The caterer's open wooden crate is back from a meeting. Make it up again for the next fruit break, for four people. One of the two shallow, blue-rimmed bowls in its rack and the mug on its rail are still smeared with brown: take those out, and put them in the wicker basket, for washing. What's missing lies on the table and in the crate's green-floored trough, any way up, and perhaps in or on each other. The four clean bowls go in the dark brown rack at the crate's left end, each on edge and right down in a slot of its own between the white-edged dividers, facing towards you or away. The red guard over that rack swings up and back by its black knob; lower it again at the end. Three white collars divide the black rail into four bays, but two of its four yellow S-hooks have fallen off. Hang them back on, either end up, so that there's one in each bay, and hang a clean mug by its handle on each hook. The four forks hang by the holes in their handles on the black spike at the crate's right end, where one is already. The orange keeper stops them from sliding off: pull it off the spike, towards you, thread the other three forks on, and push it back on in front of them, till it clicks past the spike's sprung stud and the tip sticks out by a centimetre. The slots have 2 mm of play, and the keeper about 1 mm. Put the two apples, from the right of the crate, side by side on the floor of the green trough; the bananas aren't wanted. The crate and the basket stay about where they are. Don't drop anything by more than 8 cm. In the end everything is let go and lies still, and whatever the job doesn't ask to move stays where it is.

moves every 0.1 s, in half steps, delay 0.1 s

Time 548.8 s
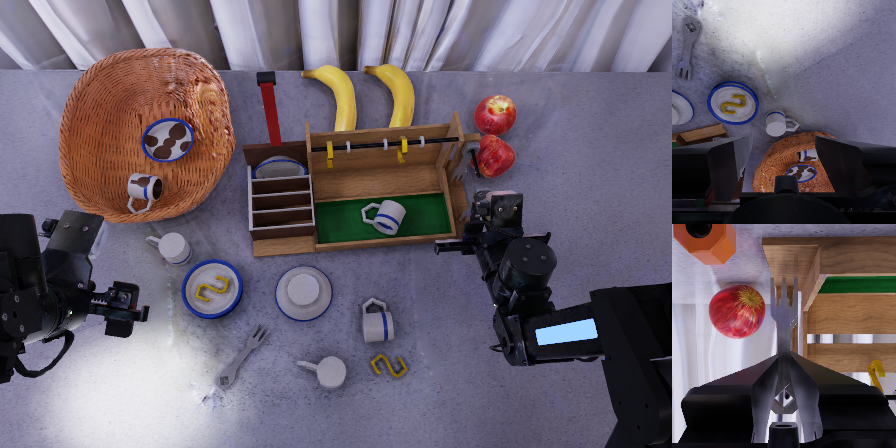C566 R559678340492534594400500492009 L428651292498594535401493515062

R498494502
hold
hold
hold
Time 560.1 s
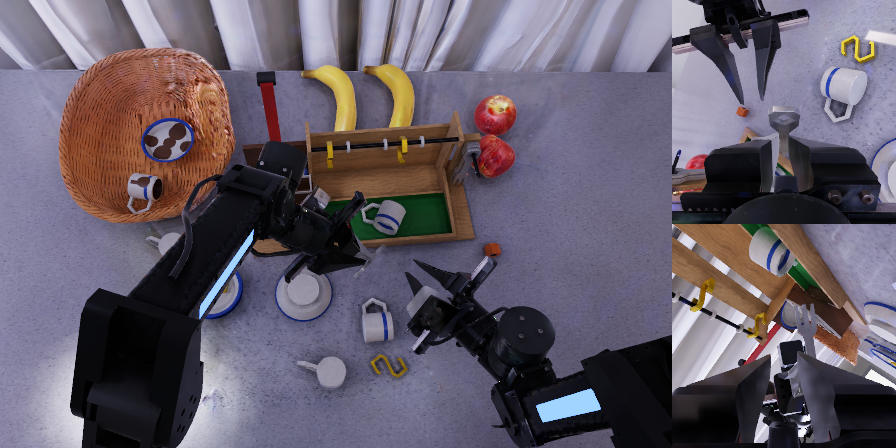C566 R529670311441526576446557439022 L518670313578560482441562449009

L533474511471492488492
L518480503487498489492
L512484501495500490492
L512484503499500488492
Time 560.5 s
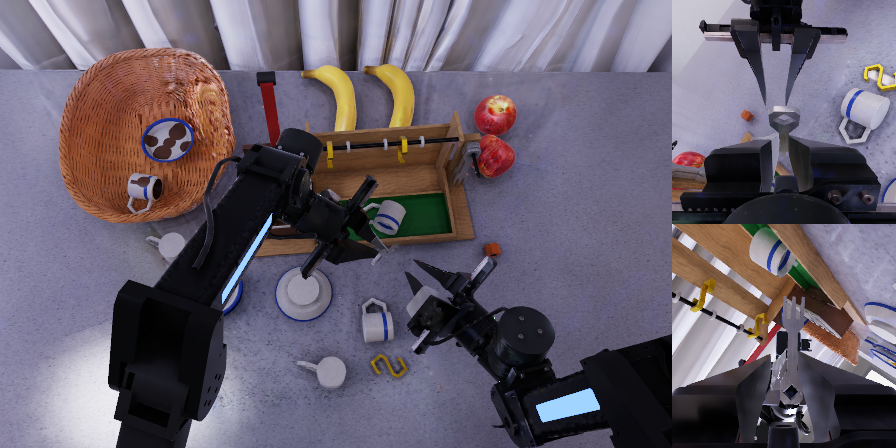C566 R529670311441526577445557439022 L521669314579557478443555439009

L512484503501500488492
L512484503501500488492
L508488503501500492492
L506492502
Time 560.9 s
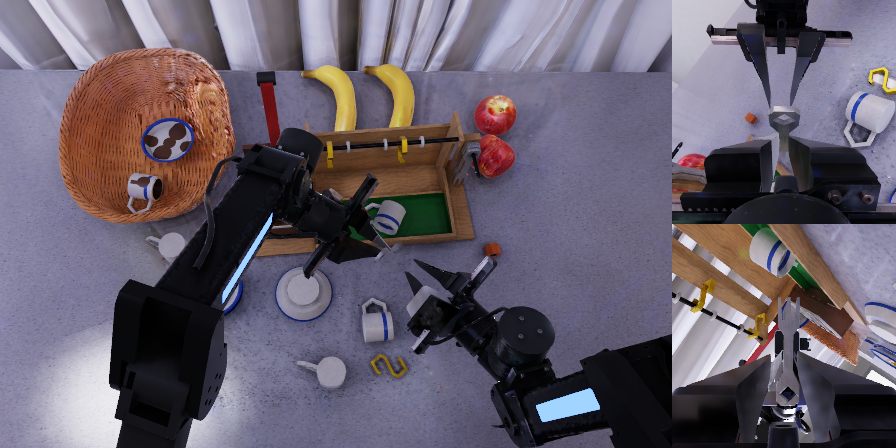C566 R529670311441526577445557439022 L522668315581554478445557438009

L504494502
L502496502
hold
hold
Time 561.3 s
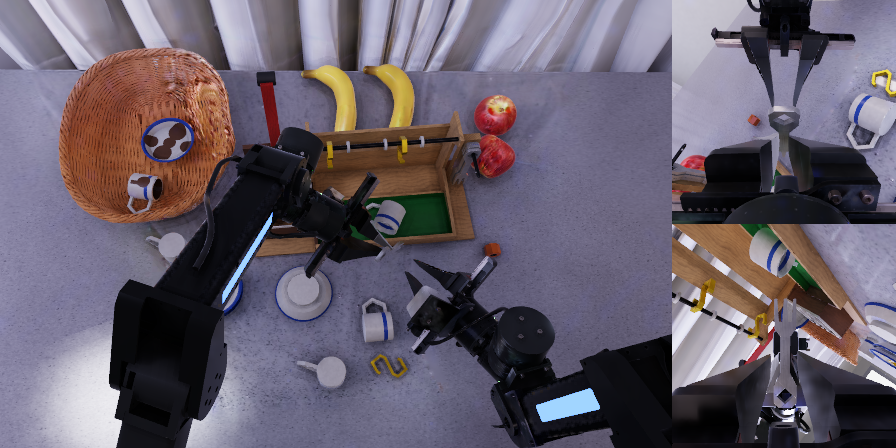C566 R529670311441526577445557439022 L522667315582553478446557438009

hold
R489504513
R478508526498502500500
R476510528
R482512525
R486514521
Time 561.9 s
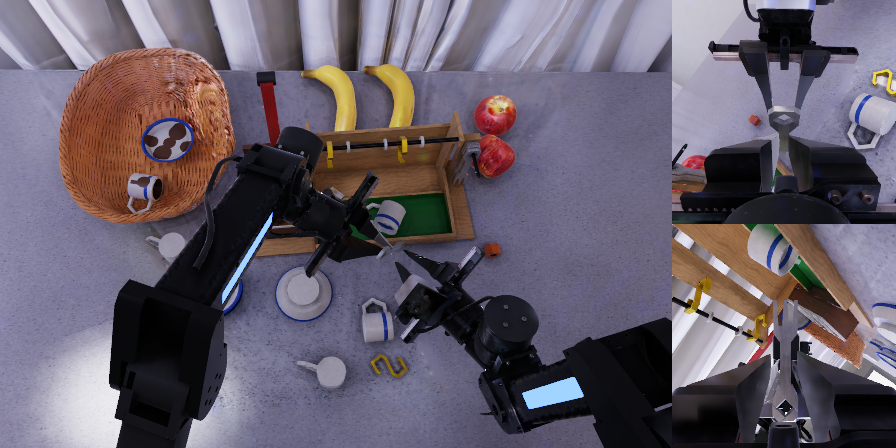C566 R525671316442526577445557439022 L522667315582553478446557438009

R487512519
R491508509
R498506504
R500504500498500498478
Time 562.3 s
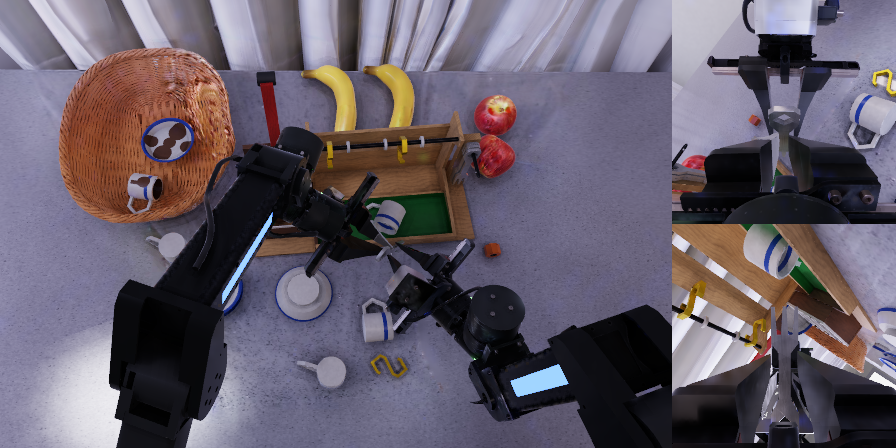C566 R523672318442526577445557439022 L522667315582553478446557438009

R500504500498500498478
R502504500498500498490
R502504500498500500490
R502504500498500500490
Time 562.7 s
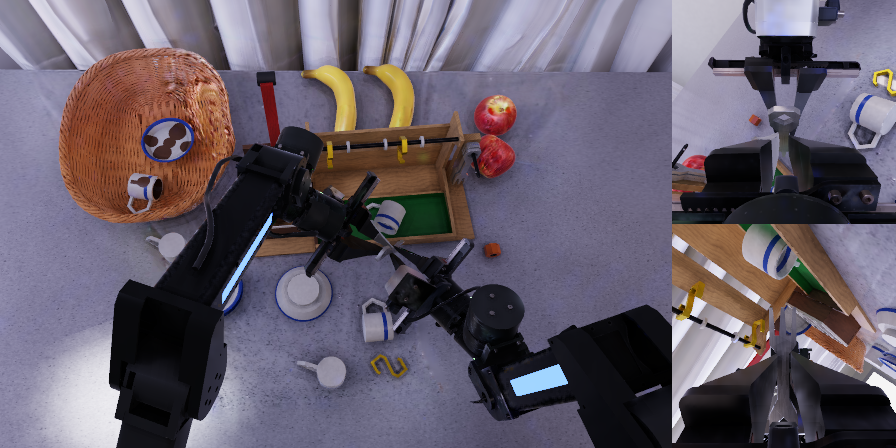C566 R523672318442526577445557439011 L522667315582553478446558439009

hold
L500500498500500500518
L500500498500500500518
L500500498500500500514
R498496500
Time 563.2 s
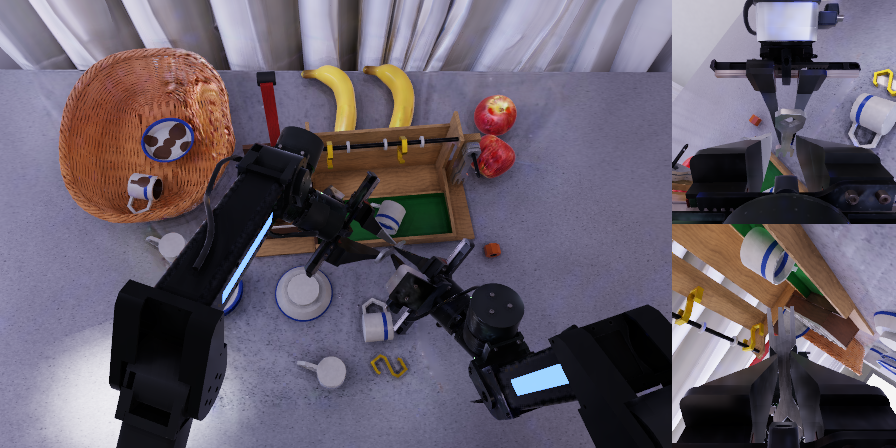C566 R523673318442528577445556438010 L522667315582553478446558439026

R498496500
R498496500
R498496500
L484490505
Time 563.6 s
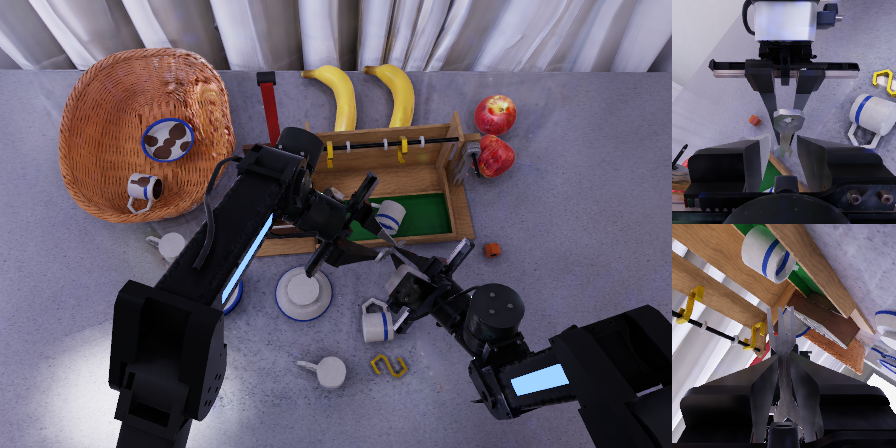C566 R523672318442527577445556438010 L522667315582553478446558439026

L467480510
R521496512493512508491 L445466514
R542492521487526517491 L431464515500500502500
R579492540476546530491 L420474500501496508500
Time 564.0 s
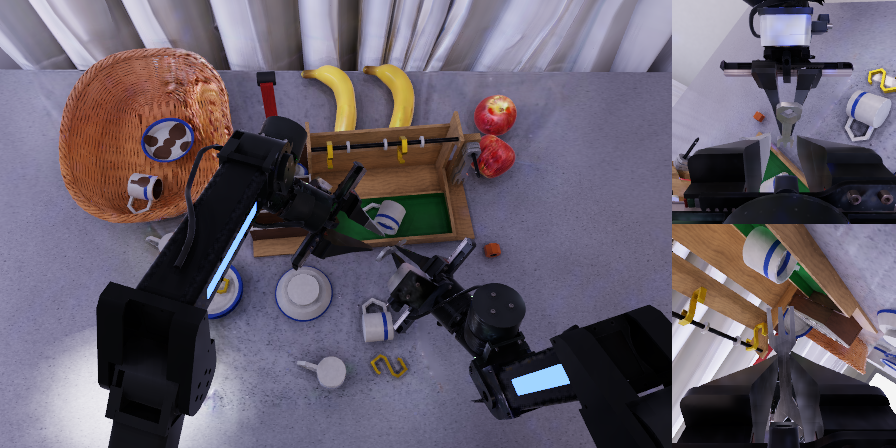C566 R526672320446527579439552440010 L514660318582553480447558439026

R598496550471560542491 L413482485505492512500
R612506559470568550491 L396486474510484521500
R614512559472570554491 L384486473518478525500
R604526558478564550491 L376492470518472529500
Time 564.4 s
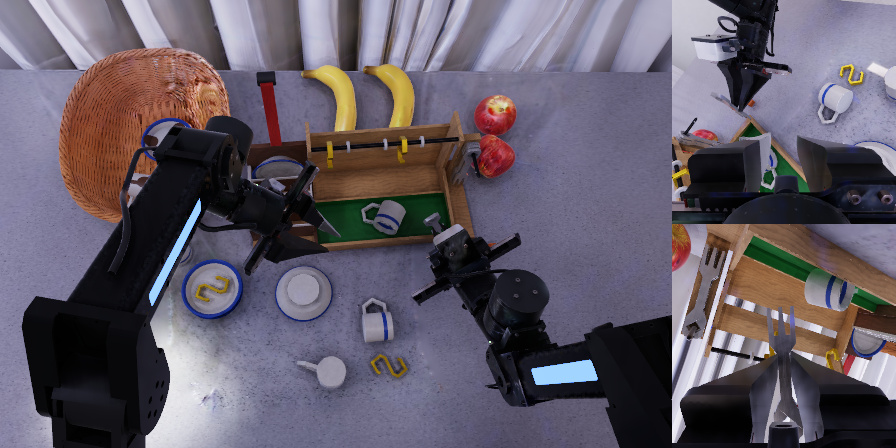C566 R546672330472530591409522465010 L495657312577562489447555436026

R592540553484556547491 L376494472518468531500
R556546548490536531491 L376494470516466533500
R530542548497522518491 L374490470516464533500
R510522531501508508491 L372490470514462531500
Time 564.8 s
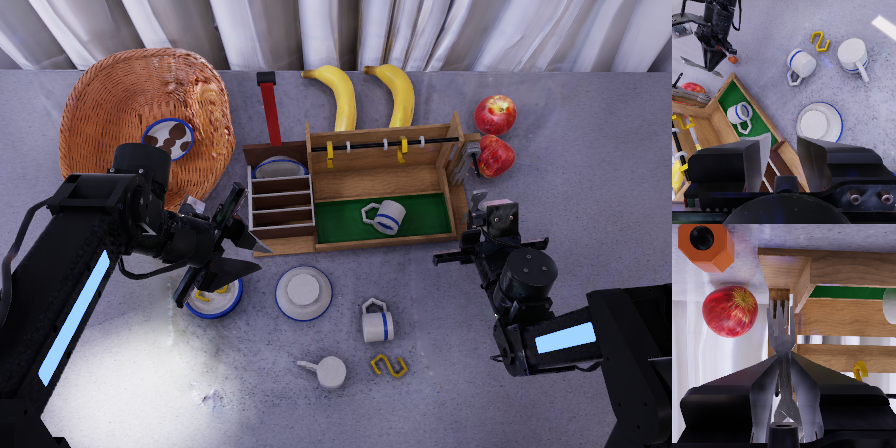C566 R557680339490533594401501489010 L472655306564576511450552430026

R505508510 L370490470512460531500
R504494504 L370490468510458533500
R502496504 L372490466508456533500
R502498502 L378490469508456531500
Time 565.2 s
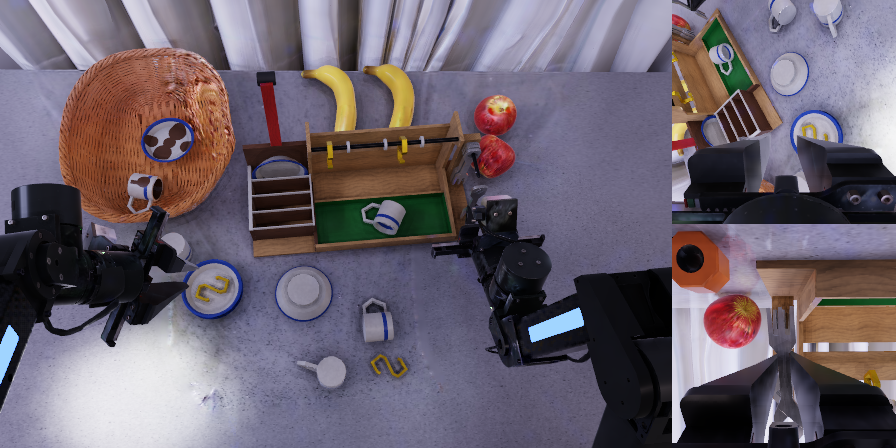C566 R558682340491533594400499491010 L449652299544585531461548422026

L382490469506456531500
L406492477504466524500
L427494482505474518500
L461498491503486510500
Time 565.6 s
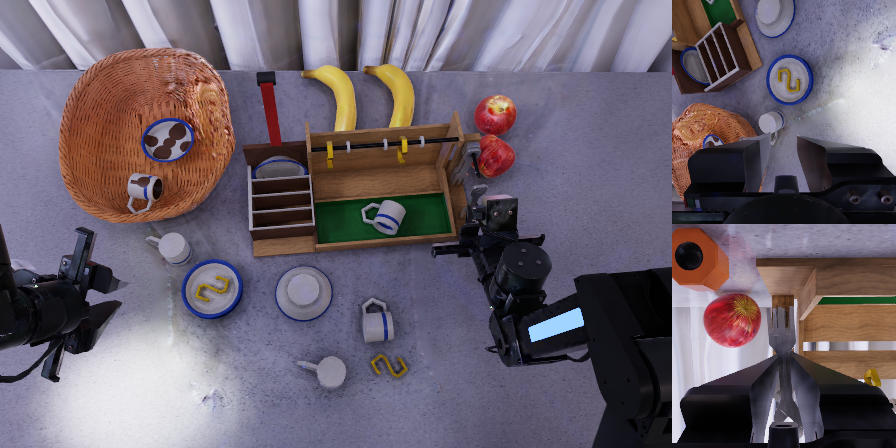C566 R558681341491533594400499491010 L431650294523588541472546416026

L482498499502494506500
L492498501
L494500502
L494500502
L494498502
L494500502
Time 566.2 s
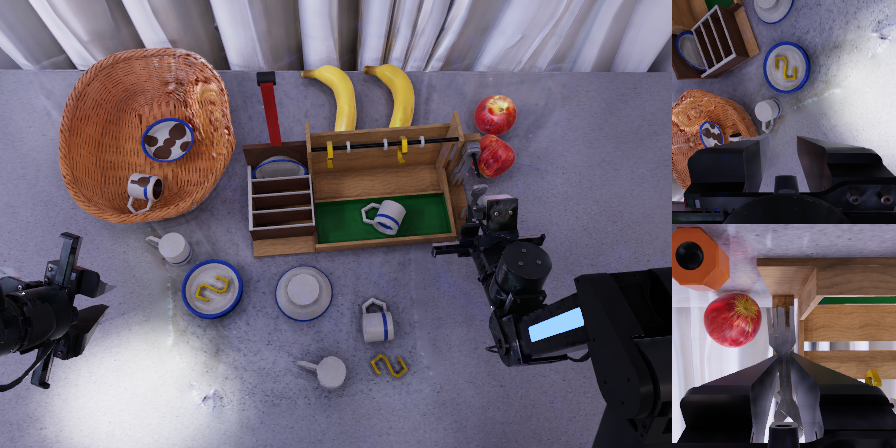C566 R558681341491533594400499491010 L429650293521588542473546416026

L496498502
hold
hold
hold
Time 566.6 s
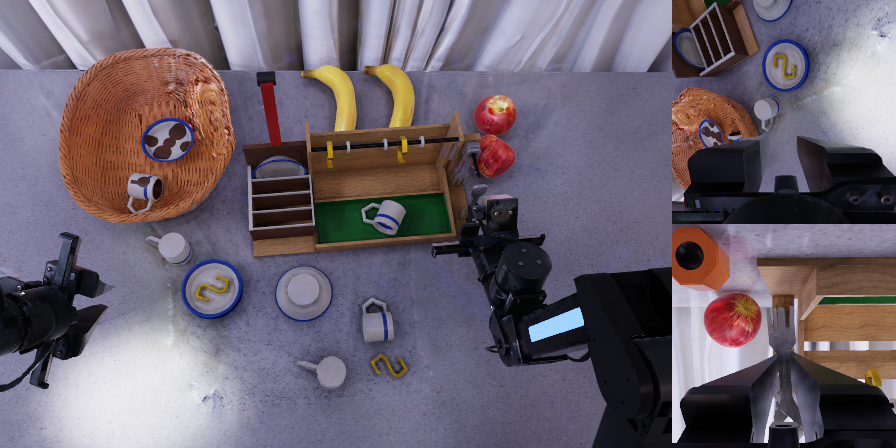C566 R558681341491533594400499491010 L429650293520589542473546415026

R499498516500500504491
R500498530501500508491
R498502522502500506491
R498506504
R496504498
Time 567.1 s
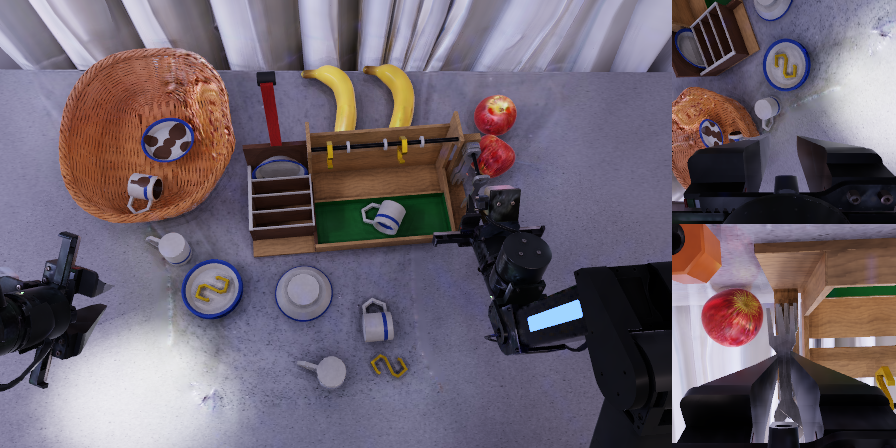C566 R559681345491531595400496492010 L429650294520589542473546416026

R496500498
R496500498
R496500498
R496500500
hold
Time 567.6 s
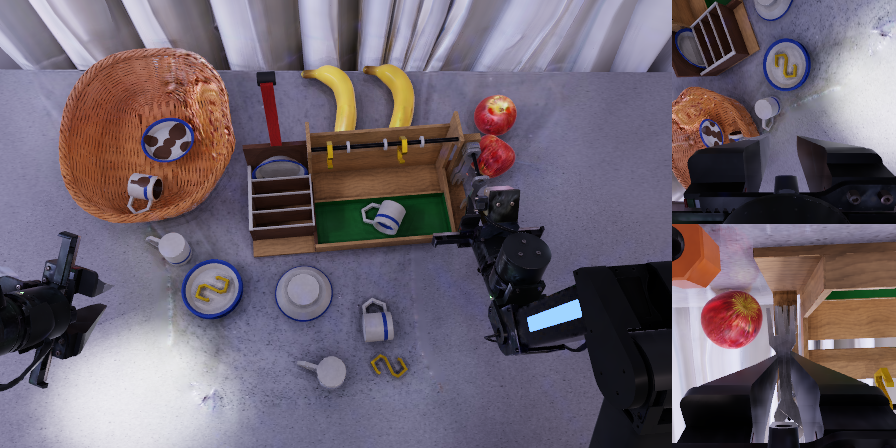C566 R558681345491531595400496492010 L429650294520588542473546416026

hold
R497500508500500502491
R497500516
R496502522
R496506522
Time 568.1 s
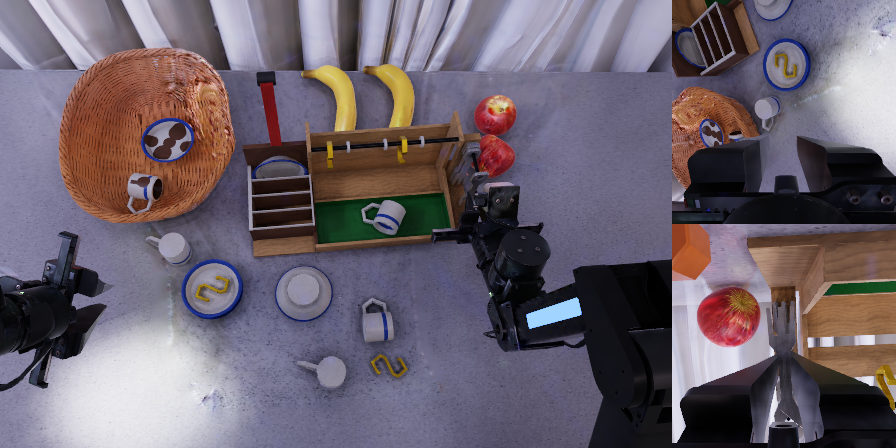C566 R558681347490530595400495491010 L429650294520588542473546416026

R496504530
R495504536
R495506536
R495508534
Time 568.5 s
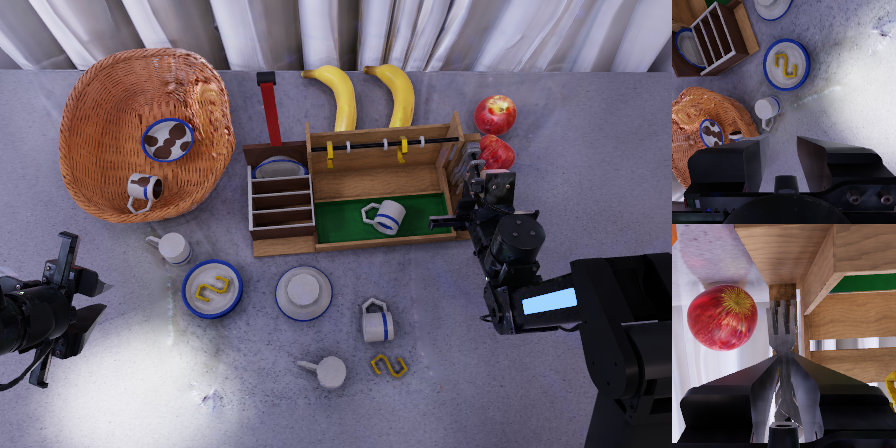C566 R557681353490530595400495492010 L429650294520589542473546416026

R498506520
R500506506
R500506500
R500504500
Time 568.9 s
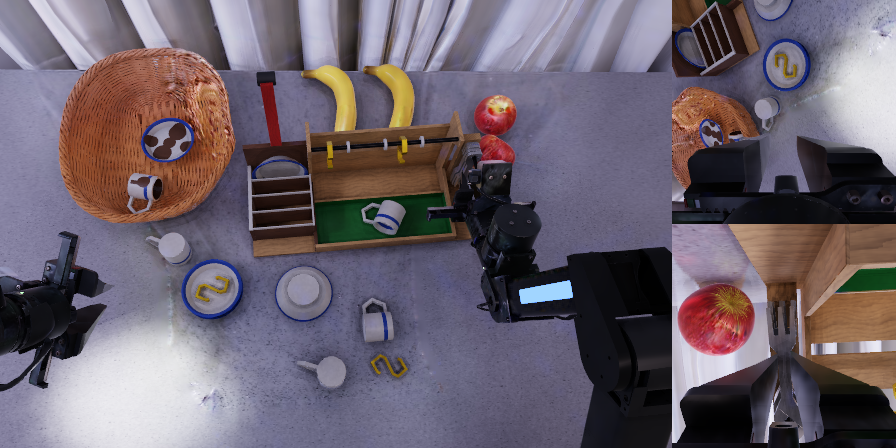C566 R557681355490531595400495491010 L429650294520589542473546416026

R500504500
R500504500
R500504500
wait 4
R500500500500500500514
R500500500500500500514
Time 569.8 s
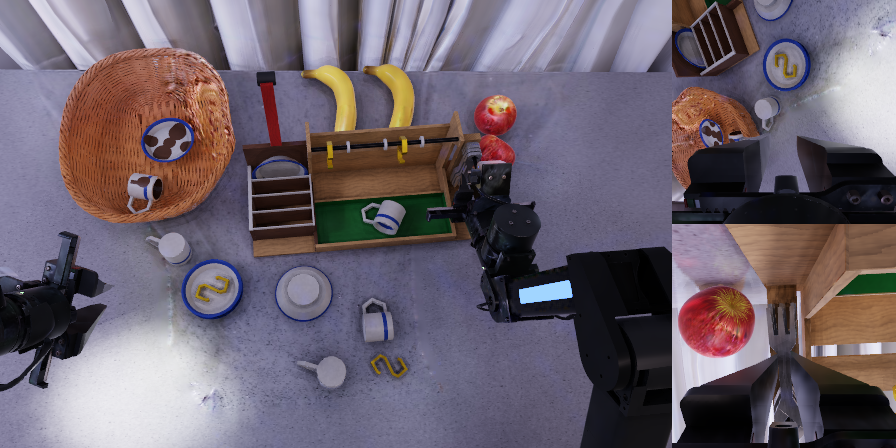C566 R557682355490531595400495491012 L429650294520589542473546416026

R500500500500500500511
hold
R504494480
R505488462
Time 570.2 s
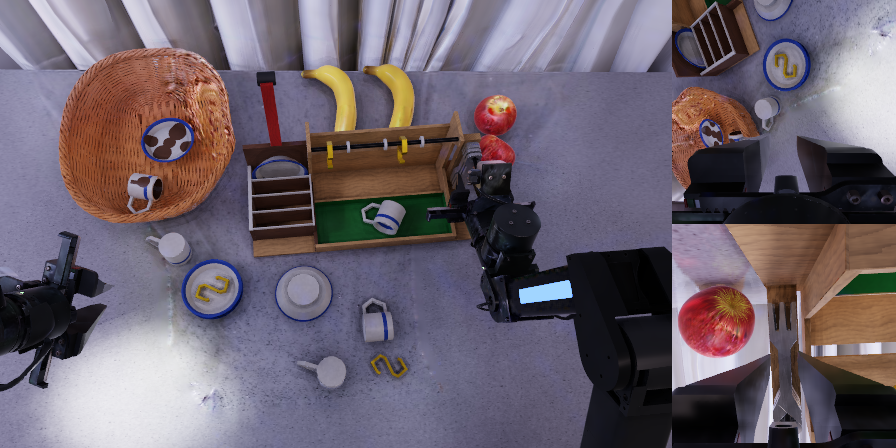C566 R557682354490532594400495491022 L429650294520589542473546416026

R509480440
R511474431502500500500
R522494421494500498505
R532514416490498495505
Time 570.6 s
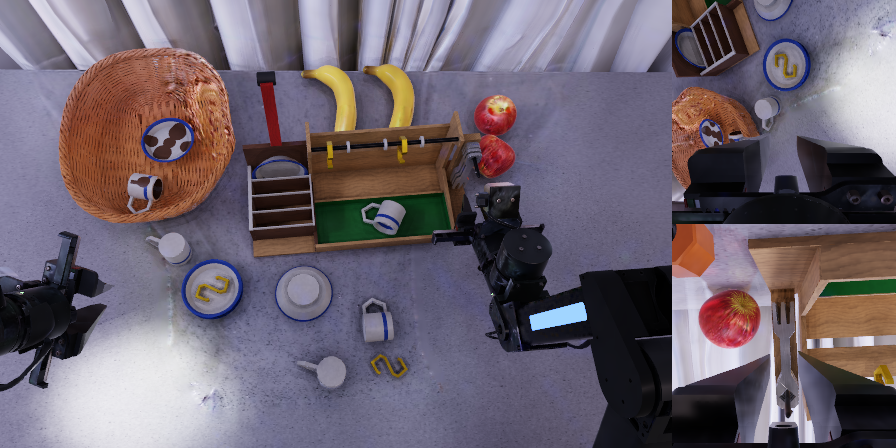C566 R559680341490534593400495492024 L429650294520589542473546416026

R544532403485498493509
R548538395483498493507
R541534415486498493507
R533530432488498495500
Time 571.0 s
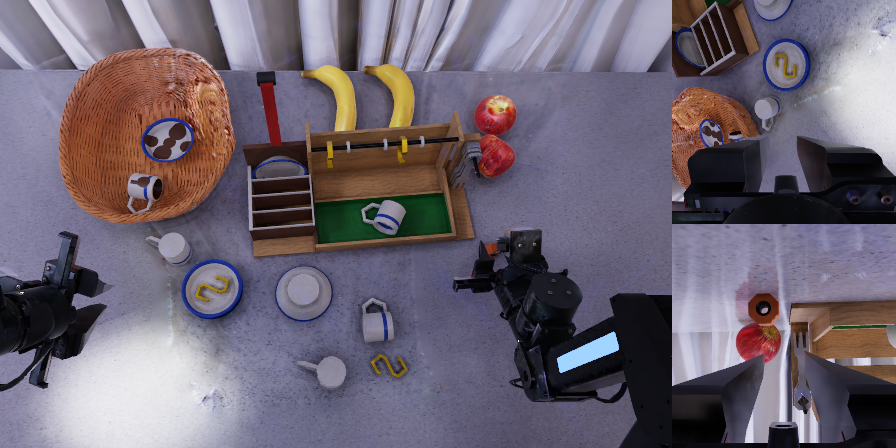C566 R568688322492546588400498492034 L429650294520589542473546416026

R518524469494498498500
R510524497
R502512506
R502498504
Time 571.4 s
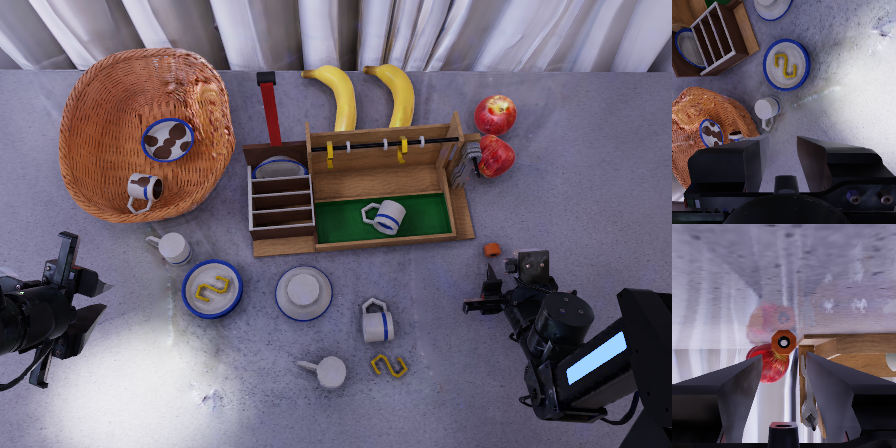C566 R570693319492549587400498492036 L429650294520589542473546416026

R500494502
R500496500
R500496500
R500496500
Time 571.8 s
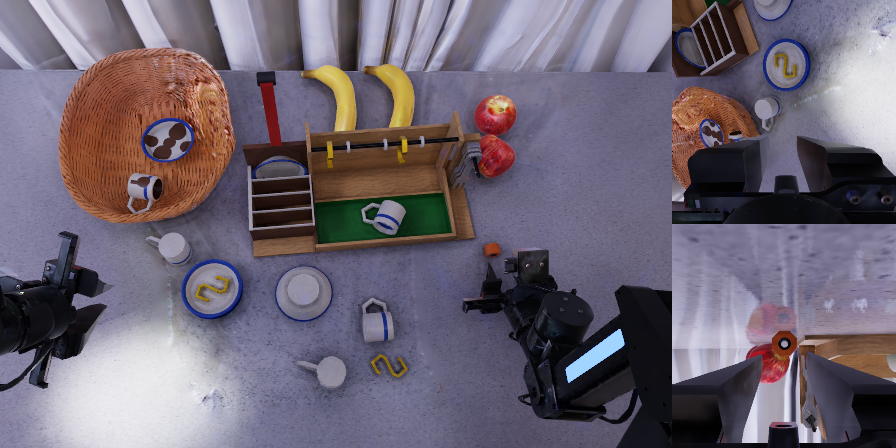C566 R570693319492549587400499491036 L429650294520589542473546416026

hold
hold
R499506514
R498514530
R497520534
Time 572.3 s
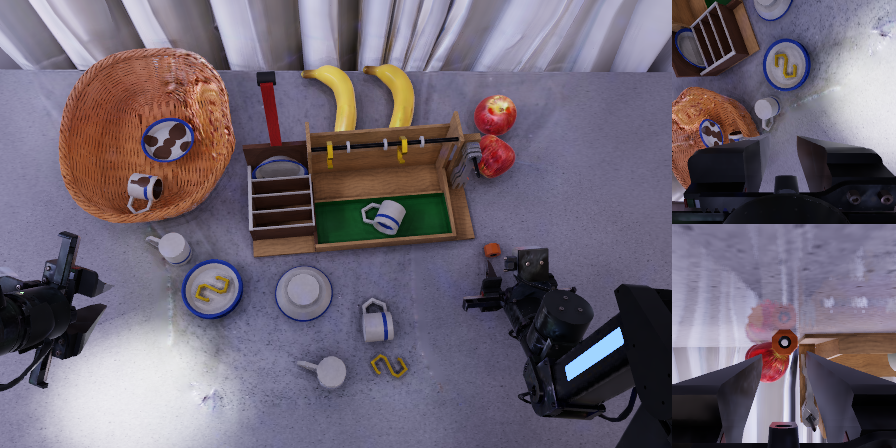C566 R570693322492547588400499491036 L429650294520589542473546416026

R496522526
R496520520
R499516518
R499512510
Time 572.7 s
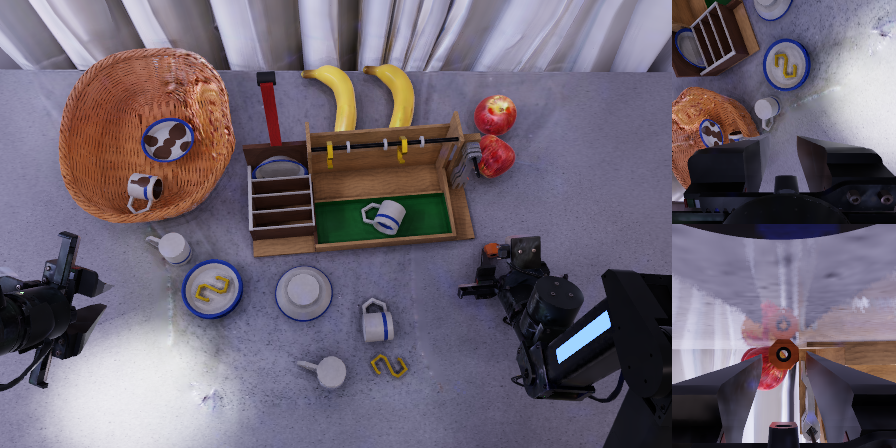C566 R569696327491547588401499490036 L429650294520589542473546416026

R500508504
R500508500
R502506498
R502506498
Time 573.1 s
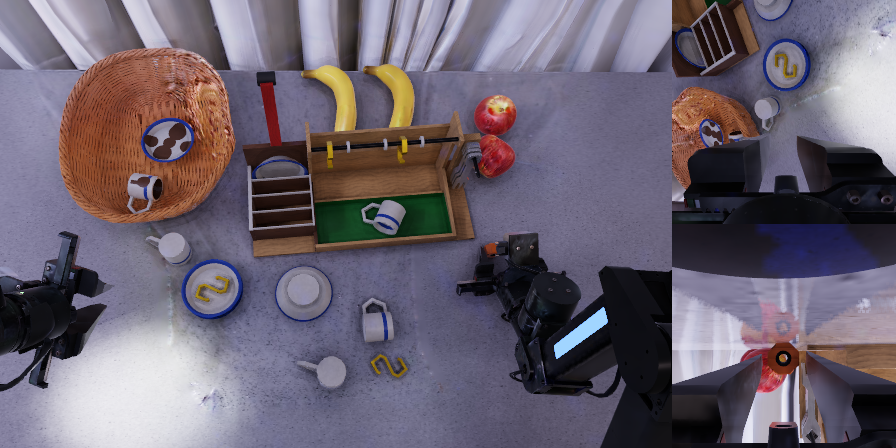C566 R569696327491548587401499490036 L429650294520589542473546416026

R500506498
R500506498
hold
hold
hold
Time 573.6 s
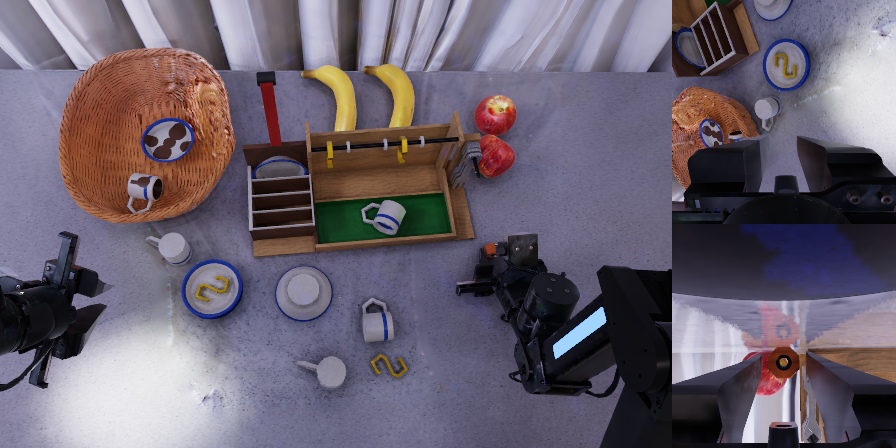C566 R569697327491548587400499491036 L429650294520589542473546416026

hold
R500500502498500498464
R500500502498500498464
R500500502500500500478
R500500500500500500477
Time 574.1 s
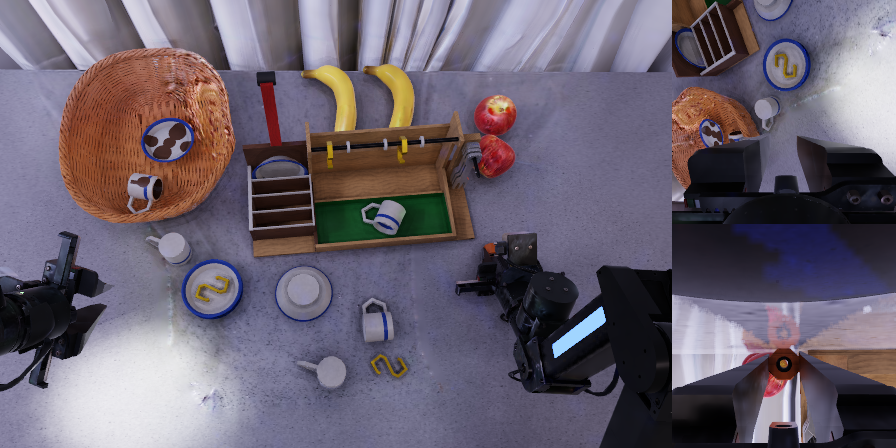C566 R569697327492549587400499491024 L429650294520589542473546416026

R500498500500500500477
hold
R500472500
R500448500
R487414511
R475402516
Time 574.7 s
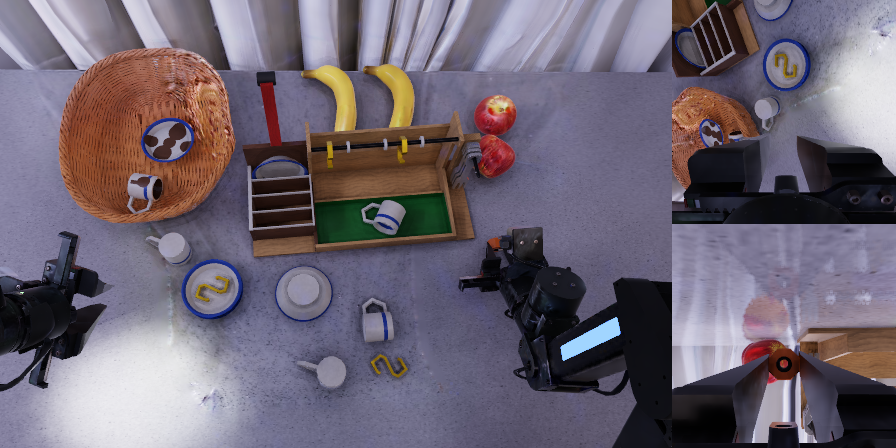C566 R569688328492548587400500491024 L429650294520589542473546416026

R455400533
R444408546
R456442551
R474468550
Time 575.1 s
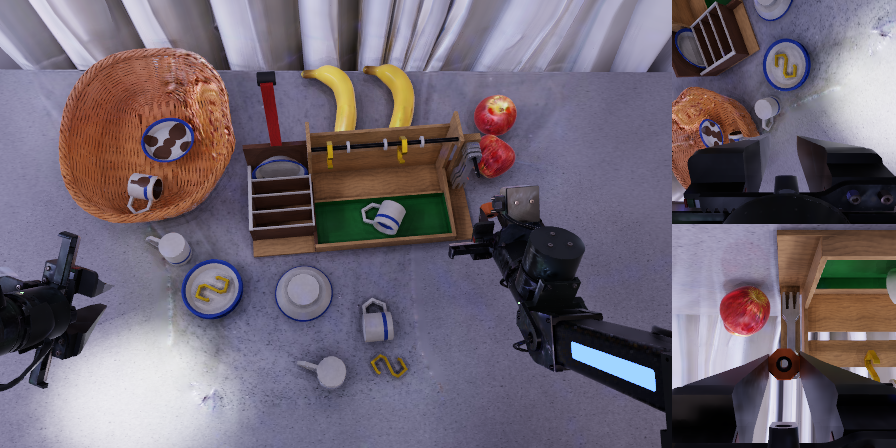C566 R559669337490547588401500489024 L429650294520589542473546416026

R494492530
R497500510
hold
hold
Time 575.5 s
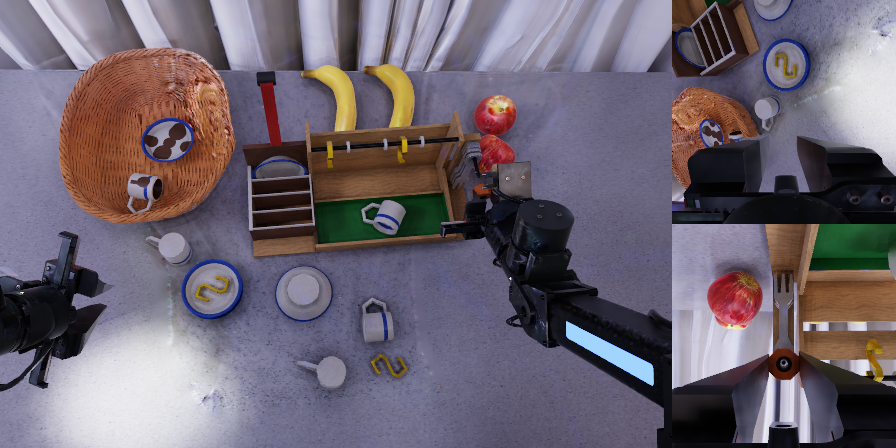C566 R558668340492549587400500491024 L429650294520589542473546416026

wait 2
R499498516
R498498528
R498498522
R499500508
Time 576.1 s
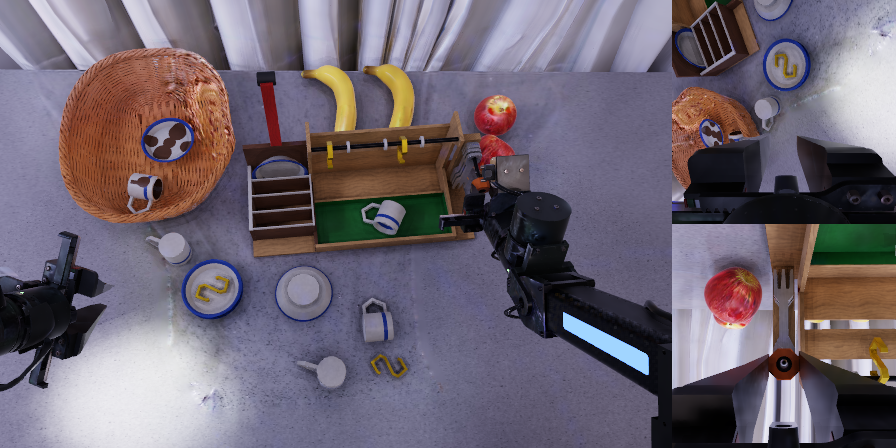C566 R558668344492549587400499491024 L429650294520589542473546416026

hold
hold
hold
R500500506
R499500512
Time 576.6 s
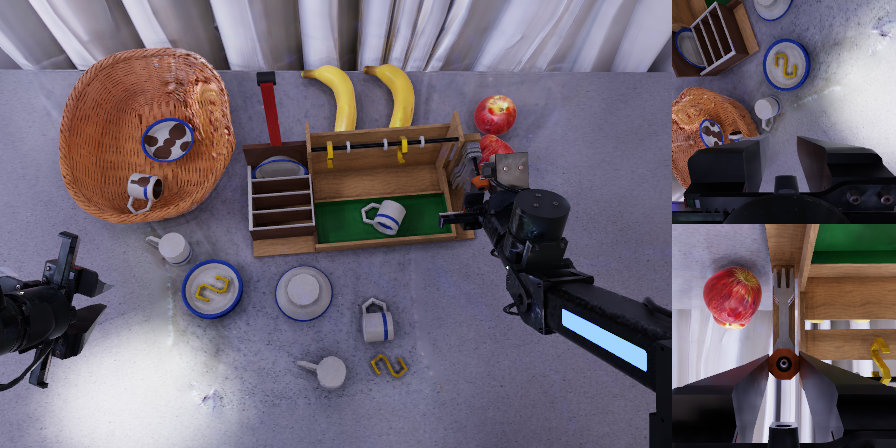C566 R558668344492549587400499491024 L429650294520589542473546416026

R499500516
R499500516
R499500518
R498500520
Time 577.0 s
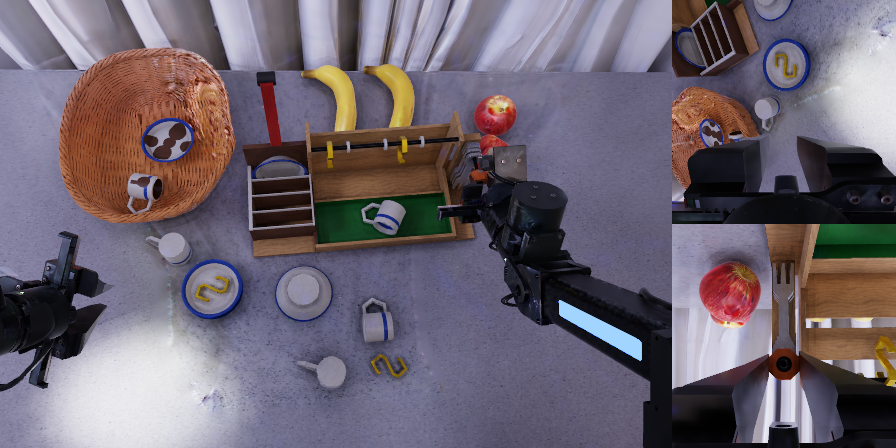C566 R557668347492549587400499491024 L429650294520589542473546416026

R498500520
R498500520
R498500520
R498500520
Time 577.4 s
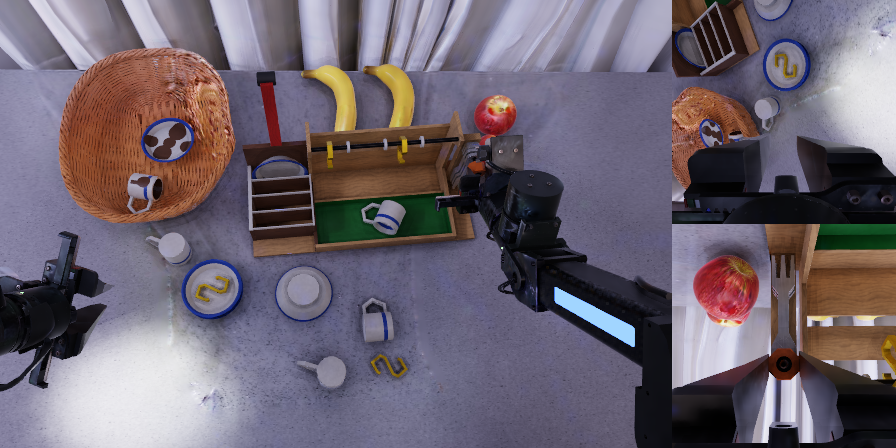C566 R557668351492549587400499491024 L429650294520589542473546416026

R499502512
R500502504
hold
hold
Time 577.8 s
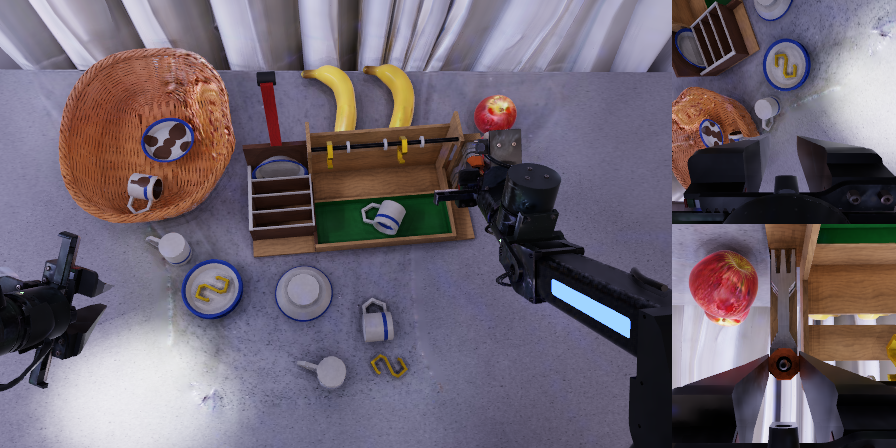C566 R557668353492549587400499491024 L429650294520589542473546416026

R500500500500500500514 L510510505490492497500
R500500500500500500512 L521520512480484494500
R500500500500500500510 L539536519468472496505
L546544524458462497505
R501490482 L552550526456454501506
